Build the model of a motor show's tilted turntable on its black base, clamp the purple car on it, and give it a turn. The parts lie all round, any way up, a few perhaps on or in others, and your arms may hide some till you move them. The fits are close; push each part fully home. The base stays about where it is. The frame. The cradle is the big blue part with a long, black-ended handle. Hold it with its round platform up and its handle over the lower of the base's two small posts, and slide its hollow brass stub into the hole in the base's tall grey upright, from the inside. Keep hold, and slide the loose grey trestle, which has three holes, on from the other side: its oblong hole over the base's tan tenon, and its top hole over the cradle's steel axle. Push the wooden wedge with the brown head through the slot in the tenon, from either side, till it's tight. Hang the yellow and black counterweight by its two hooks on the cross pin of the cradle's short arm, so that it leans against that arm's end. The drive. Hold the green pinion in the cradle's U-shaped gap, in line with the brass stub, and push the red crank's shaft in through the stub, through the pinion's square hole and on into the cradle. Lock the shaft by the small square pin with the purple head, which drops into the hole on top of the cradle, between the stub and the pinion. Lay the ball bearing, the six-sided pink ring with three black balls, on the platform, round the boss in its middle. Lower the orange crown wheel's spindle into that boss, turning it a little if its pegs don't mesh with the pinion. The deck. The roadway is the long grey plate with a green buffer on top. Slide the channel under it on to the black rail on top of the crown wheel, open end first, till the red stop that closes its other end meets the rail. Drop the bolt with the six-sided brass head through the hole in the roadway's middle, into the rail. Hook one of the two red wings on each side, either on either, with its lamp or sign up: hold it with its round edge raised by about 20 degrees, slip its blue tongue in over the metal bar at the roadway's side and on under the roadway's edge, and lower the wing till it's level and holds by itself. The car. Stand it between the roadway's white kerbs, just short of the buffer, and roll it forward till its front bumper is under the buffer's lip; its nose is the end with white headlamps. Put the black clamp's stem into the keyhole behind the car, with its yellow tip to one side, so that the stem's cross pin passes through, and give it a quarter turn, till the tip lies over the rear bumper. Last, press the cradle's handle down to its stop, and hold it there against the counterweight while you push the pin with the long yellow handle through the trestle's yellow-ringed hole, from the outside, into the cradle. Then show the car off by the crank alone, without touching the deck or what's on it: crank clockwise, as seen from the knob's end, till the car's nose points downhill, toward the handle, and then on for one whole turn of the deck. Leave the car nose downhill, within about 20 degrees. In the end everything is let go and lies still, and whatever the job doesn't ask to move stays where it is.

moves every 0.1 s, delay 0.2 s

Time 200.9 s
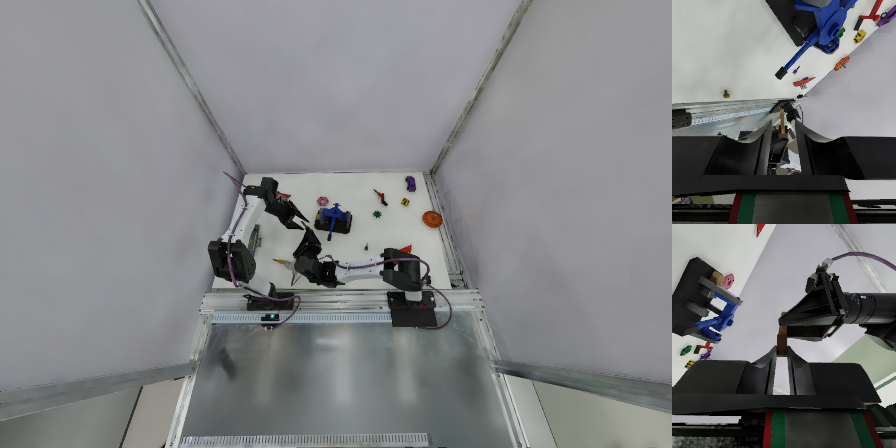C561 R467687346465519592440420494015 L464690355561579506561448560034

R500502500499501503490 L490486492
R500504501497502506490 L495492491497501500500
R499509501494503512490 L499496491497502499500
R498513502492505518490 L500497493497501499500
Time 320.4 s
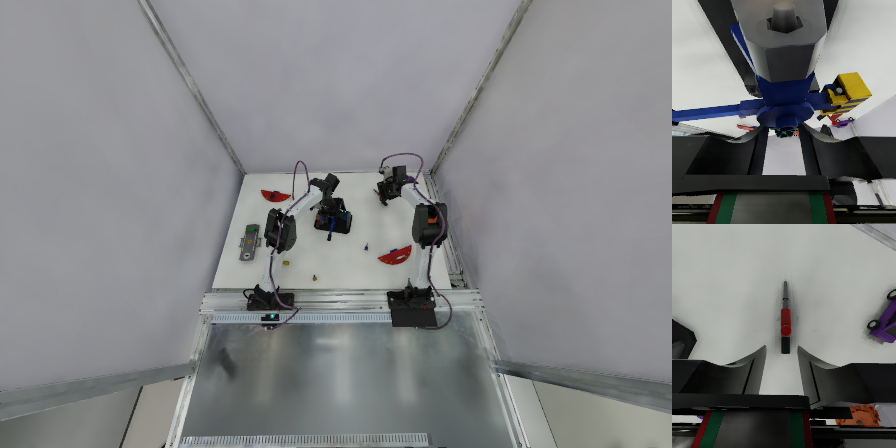C561 R560727416477580555592500539049 L504721385527596507519487597043

R495498518505497502500
R495497517505497502500
R495496515504497502500
R495495512504497502500
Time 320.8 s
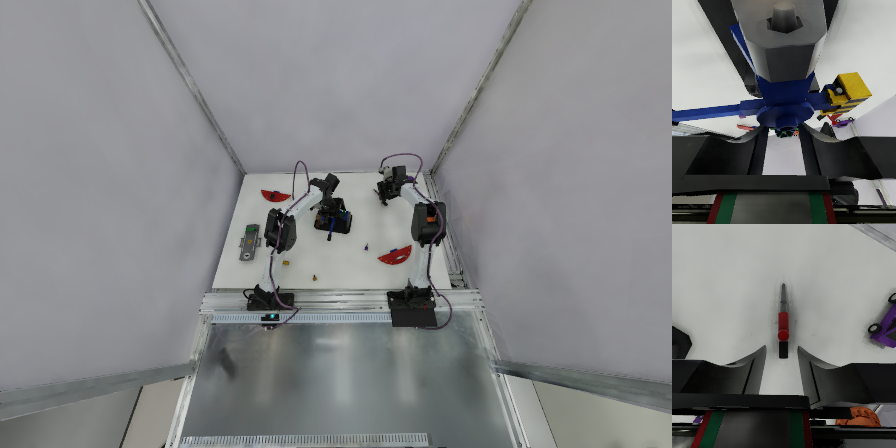C561 R560728418477580555592500539049 L504721385527596507519487597043

R495494512504497502500
R495494510504497502500
R495495510504497502500
R496495509503497502500
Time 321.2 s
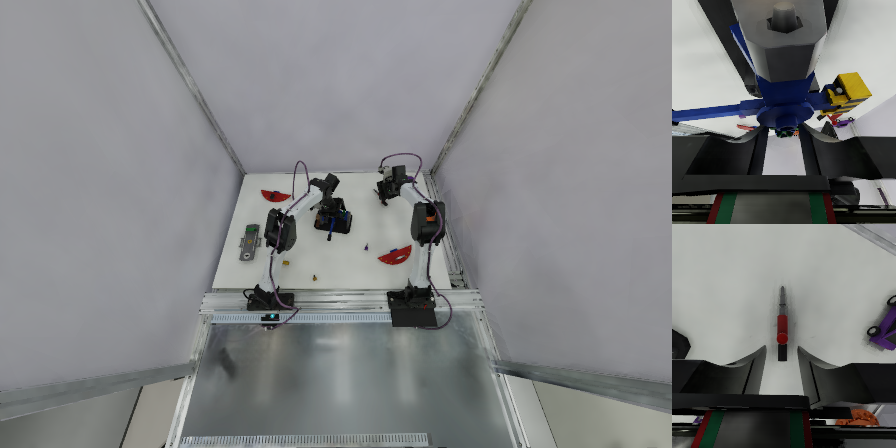C561 R560728419477580556592500539049 L504721385527596507519487597043

R497497506503498502500
R498498503
hold
R500501498
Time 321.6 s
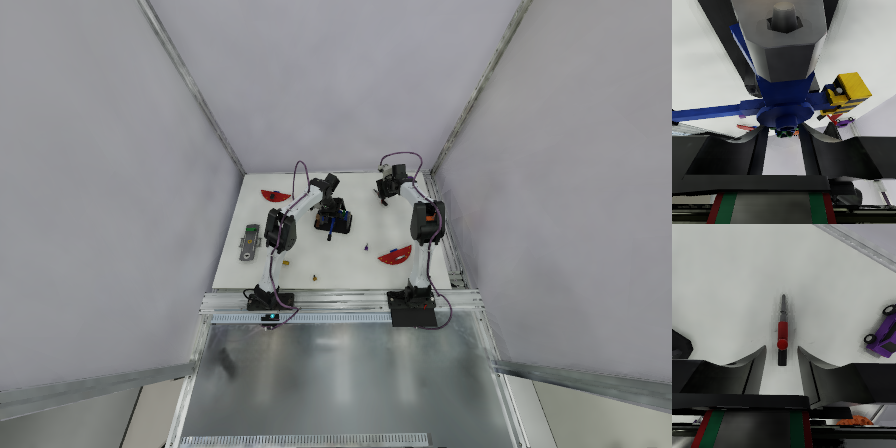C561 R559727422474577558591500541049 L504721385527596507519487597043

R501502498
R501502497
R501502497
R501502497
R501502497
R500502497
R500502497
hold
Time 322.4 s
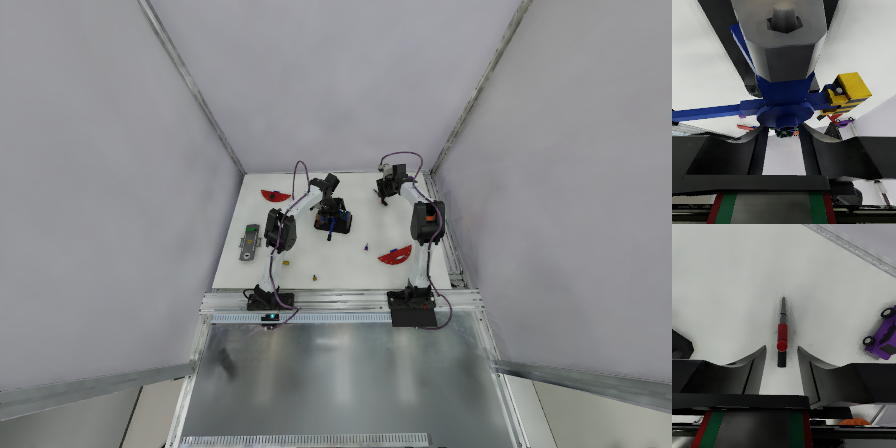C561 R559727422473577558591500542049 L504721385527596507519487597043

hold
R500498501
R500498501
R500498501
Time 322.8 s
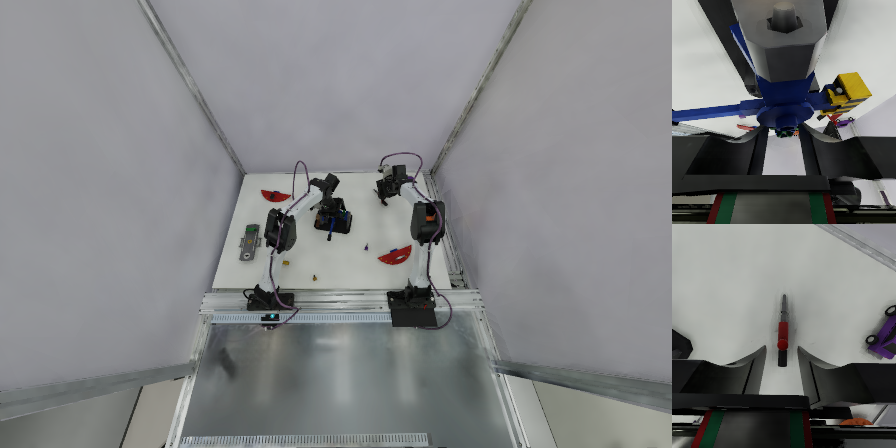C561 R559728422473577558591500542049 L504721385527596507519487597043

R499504505
R497509509500501500500
R496513511
R495516514500502499500
R495515515
R496509516
R496503514
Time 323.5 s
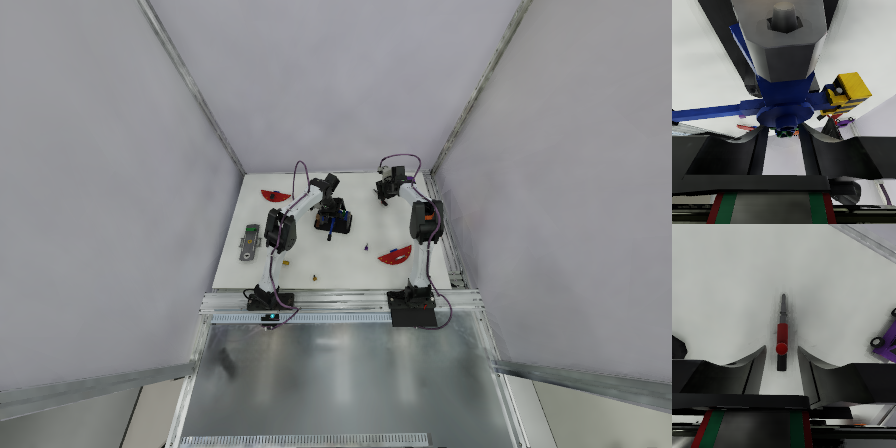C561 R559732423474578557591501542049 L504721385527596507519487597043

R494501514
R493503514
R493504513
R494506511
